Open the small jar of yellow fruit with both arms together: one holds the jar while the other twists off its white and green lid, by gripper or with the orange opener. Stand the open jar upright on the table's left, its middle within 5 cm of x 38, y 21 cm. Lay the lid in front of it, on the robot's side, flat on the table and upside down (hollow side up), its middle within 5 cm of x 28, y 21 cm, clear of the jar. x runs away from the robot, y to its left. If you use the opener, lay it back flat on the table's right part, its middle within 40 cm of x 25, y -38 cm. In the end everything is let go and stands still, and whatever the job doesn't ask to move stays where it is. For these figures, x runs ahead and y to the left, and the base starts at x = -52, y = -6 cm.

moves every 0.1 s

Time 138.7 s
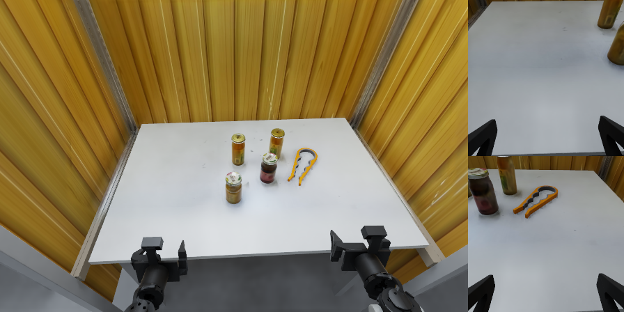C545 R580652332502534594600498499090e573647173 L453660329498538593600500502089e461645170 E500544

B505499501
R501502499 L498501499 B510497501
R501502499 L498501499 B514496501
R501502499 L498501499 B518495500
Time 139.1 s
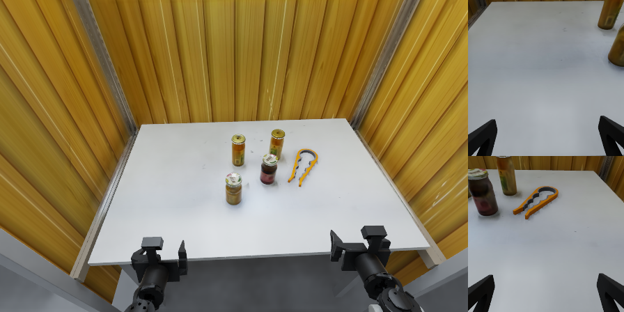C545 R580652332502534594600498499090e573647172 L453660329499538593600500502089e461645169 E500544

B519494500
B519494500
B519493500
B519493500
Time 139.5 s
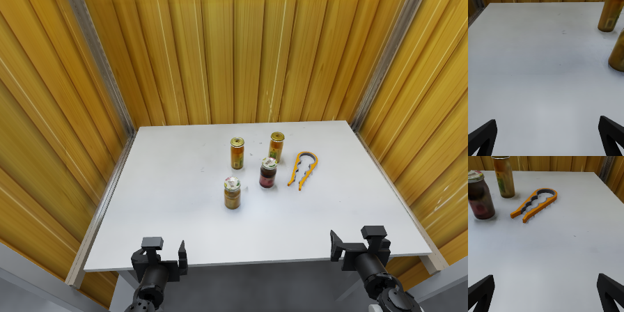C545 R582648326502534594600498499090e575642167 L454656323498538593600500502089e463641164 E500544

B519493500
B519493500
B519493500
B519494500
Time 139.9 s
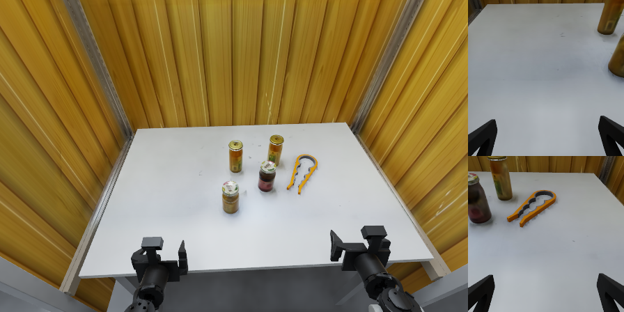C544 R579650332502534594600498499090e572645173 L452659329498538593600500502089e460643169 E500544

B519494500
B519494500
B519493500
B519493500
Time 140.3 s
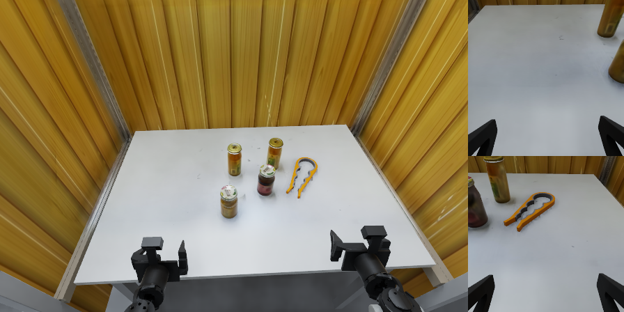C544 R580652331501534594600498500090e575646172 L453660326497538593600500503089e463645167 E500544

B519493500
B519494500
B519494500
B519494500
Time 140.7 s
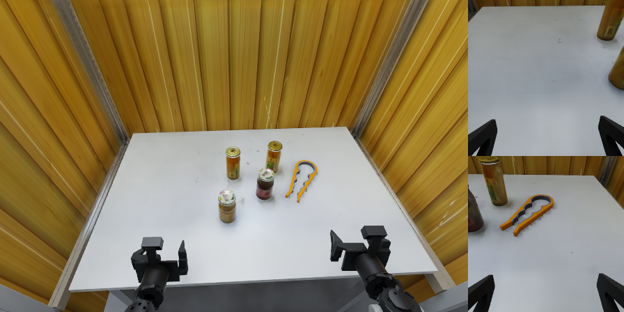C545 R582653330502534594600498499090e576647171 L455661326498538593600500502089e464646167 E500544

B519493500
B519493500
B519493500
B519493500
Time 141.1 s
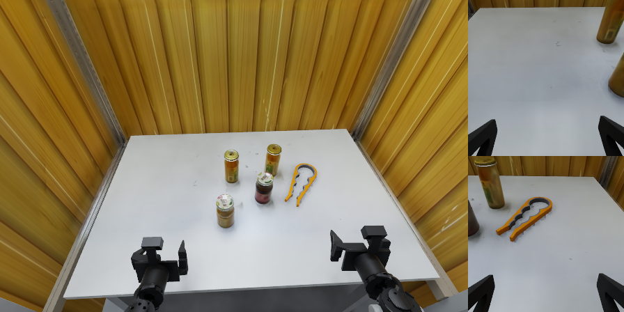C545 R578651324502534594600498499090e572645165 L451659320498538593600500502089e460643161 E500544

B519494500
B518494500
B514495500
B509496500
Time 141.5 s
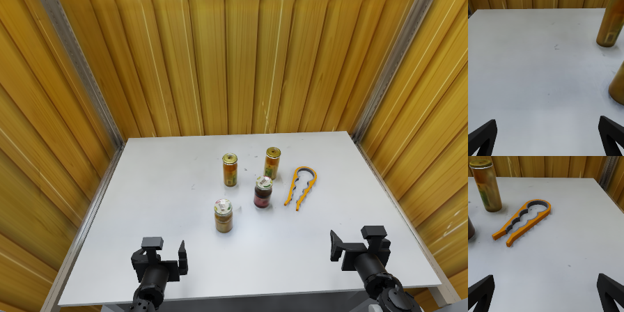C545 R580652330501534594600498500090e575647171 L453661325497538593600500503089e463645166 E500544

B505498500
hold
hold
hold
hold
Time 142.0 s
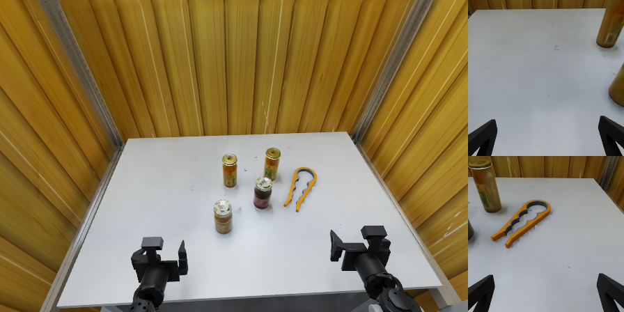C545 R579650325502534594600498499090e572644166 L452658321498538593600500502089e460643162 E500544

R490496505502498500485 L505502503502506499492
R480492511504496501485 L510505506504511498492
R471489516505494502493 L511508508505514498500
R470486519506494501500 L510510509504515499500
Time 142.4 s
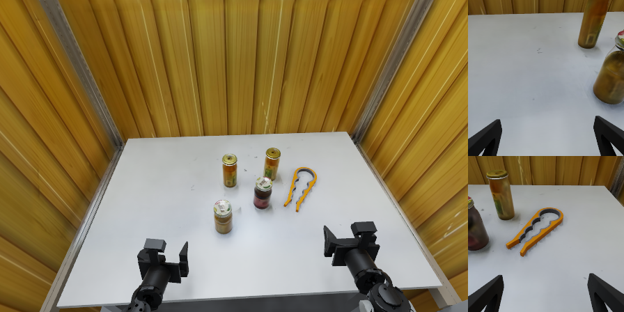C545 R570647329496529596600499504074e572645169 L456660323513533594599497487081e454643163 E500544

R477489515505495500500 L509506508504512499500
R476490514505495501500 L508505509504512499500
R473489516505494501500 L512506509505514498500
R477491514504495501500 L510507507504512499500
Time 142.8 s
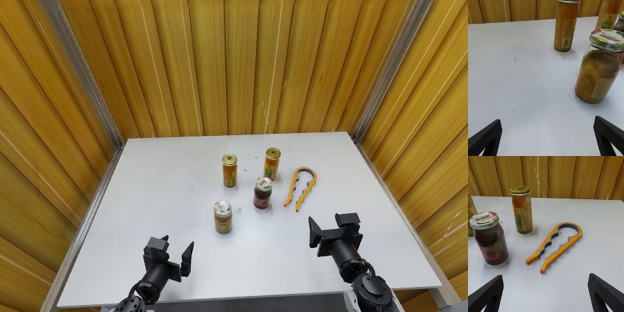C545 R560643334488523597599500512074e571647174 L460662326530527592595496470081e444643167 E500544

R474488516505494501500 L508506508504512499500
R473488517505494501500 L512506508505514498500
R478491514504495500500 L511506508504512499500
R475488515505495501500 L508506509504512499500
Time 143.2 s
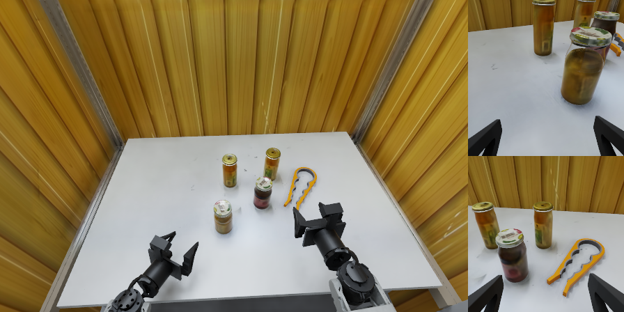C545 R550638340481517597598501519074e571649181 L464665328546520586588496454081e437644173 E500544

R473488516506495501500 L512506509505514498500
R477491515504495501500 L510507508504512498500
R474488515505494501500 L508506509504512499500
R472487517506494501500 L511506509505514498500
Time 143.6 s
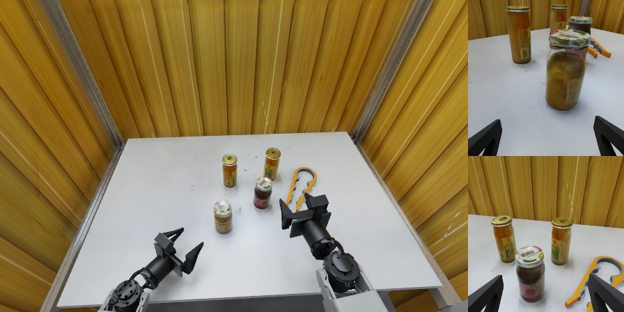C545 R541635344474511596597501526074e570651186 L468666331560514579580497440081e432645179 E500544

R477490515505495501500 L510506508504512499500
R476490514504495501500 L508504511504509499500
R478490513504496501500 L512504510504510498500
R479492512504496501500 L513507509503510498500
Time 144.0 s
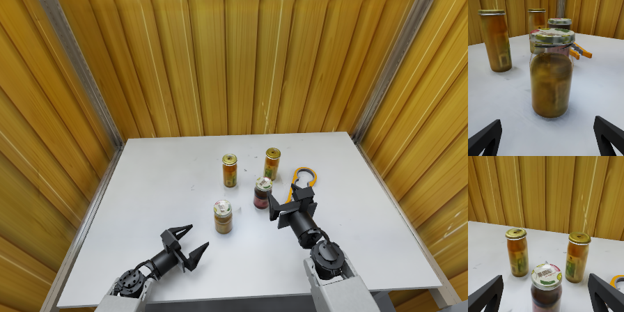C545 R531631350467505594594500533074e569652194 L474669334573508567568499426081e428646189 E500544

R483492510503497501500e503502515 L508504509502506499500
R489495507502498500500e504501511 L506502509
R493496506502498500500 L508502508
R495498505 L510504507
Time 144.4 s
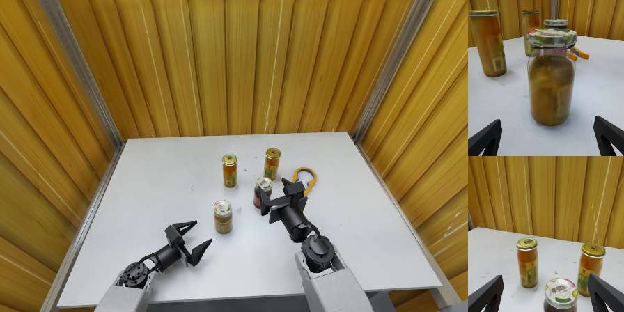C545 R525629352464502593593500536074e569652198 L476670337576507565565500424081e428647195 E500544

R496498504 L509504506
R495497503501499500500 L508502506
R495498503 L506501506
R494499503501498500500 L506502505
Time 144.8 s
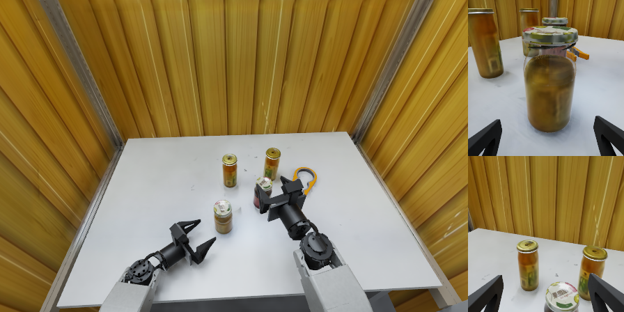C545 R524629353463501593593500537074e569653199 L478671339576507565565500424081e430648197 E500544

R495498503 L507503505
R497498502 L505502503
R499499501 L503501501
hold
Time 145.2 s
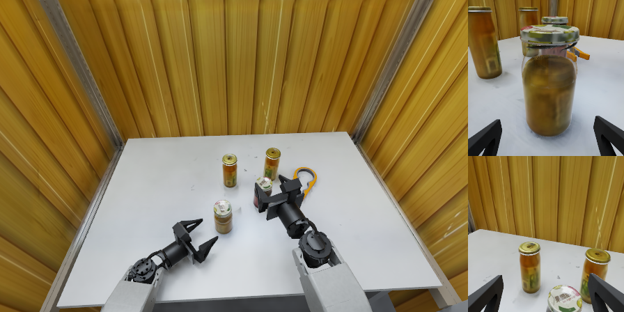C545 R523628354462500593593500538074e570653201 L480671340576507565565500424081e431648198 E500544

hold
R499500500507500485500 L509503507
R499500500509500480500 L509502507
R502500501512499471500 L515501511500501500500
R507500503510501476500 L509500507
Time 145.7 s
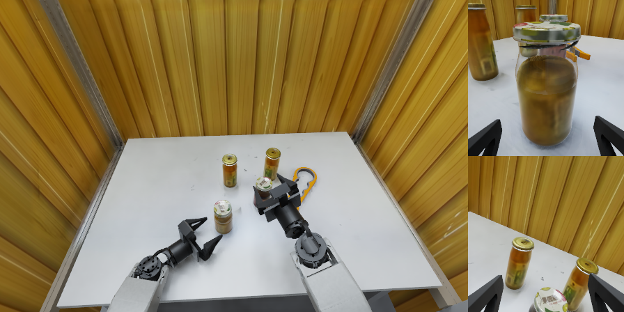C545 R522628354462500593589474537074e576653202 L483673342576507564564500423081e432649200 E500544

R503499502512499470500 L512501512
R503499501510500476500 L509500508
R501499501512499471500 L515502511
R505499502510501477500 L510501507
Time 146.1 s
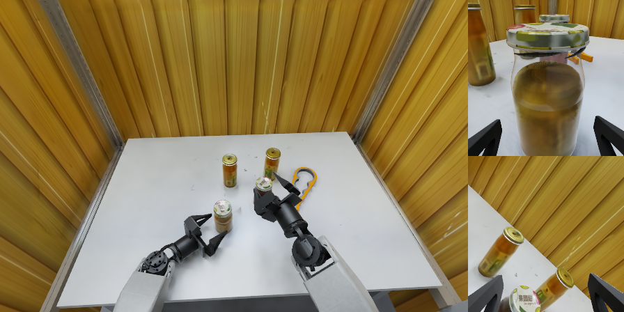C545 R521628353460500592569434530074e591650208 L488673346576507564564500423081e435650204 E500544

R506499503512500470500 L513502510
R506499503509501476500 L508501507
R500498501512499470500 L511502510
R505498502510501477500 L509501507
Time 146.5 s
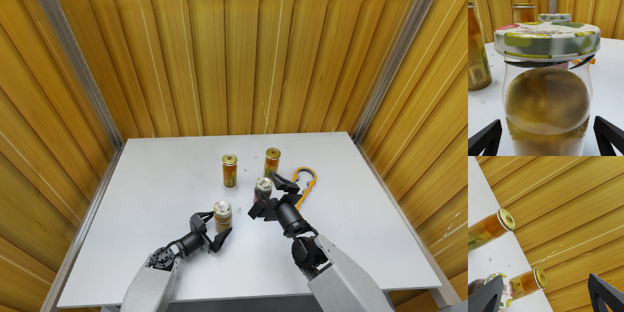C545 R521629353461501592540410518074e604647215 L491674349576507564564501423081e437650207 E500544

R503498502514500468500 L505501504500501500460
R505498503518500457500 L501500501500501500460
R499497501519498452500 L499501500500500500460
R510494506514501468500 L500501500500500500460
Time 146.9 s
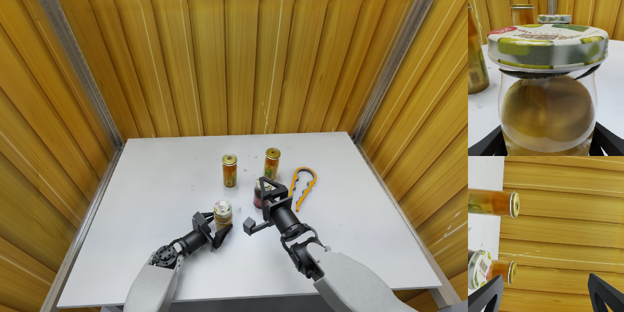C545 R519631352460503591492400499074e617640224 L493673349577506564564500423064e438651208 E500544

R511491508516501468500 L500501500499500500460
R505494504517500461500 L499501500499500500460
R498500499512499470500
R505493505514500470500
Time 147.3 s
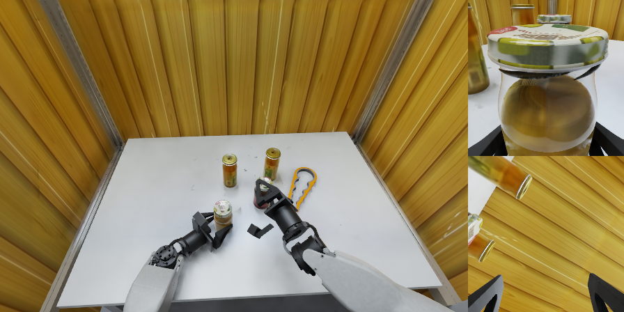C545 R521630353461502592445419479074e627632234 L493673349577506564564500423064e438651208 E500544

R505492505511501478500
R501495502513499470500
R502497502518500457500
R499499501521499449500 L499487502
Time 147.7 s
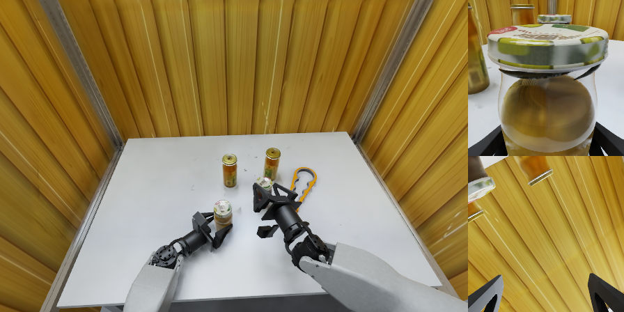C545 R521631352461502592415461465074e632626240 L493673350577507564564500423064e438651208 E500544

R504493504523500448500 L498473505
R497491506515496468500 L495463510
R487493506506492489500e509479526 L492454516504500499490
R485497503501492499500e506481524 L492457517505500498490
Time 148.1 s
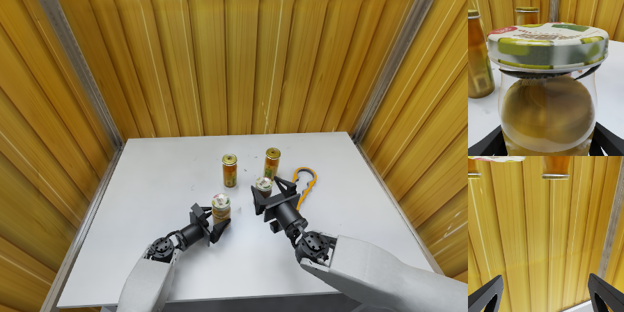C545 R519630353457502590410500457074e635619248 L490666352576511564564498423064e436650210 E500544

R480498503501490500500e503483525 L491458522505500498490
R476493506502487500500 L491462524504501499490
R480492507502490501500 L492467522504501499490
R476496505501488501500 L489465524504500498490
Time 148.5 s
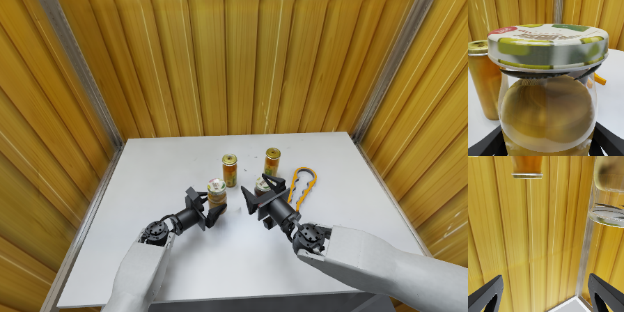C545 R511629355443501582418501443074e635615256 L487657360577510563564499423064e434649216 E500544

R468498502500485501500e493489525 L489468522503500498490
R477501501500490500500e496486524 L493475516503500499490
R482494506502491500500 L497481509504500499490
R482489507502491501500 L500487503503500499490
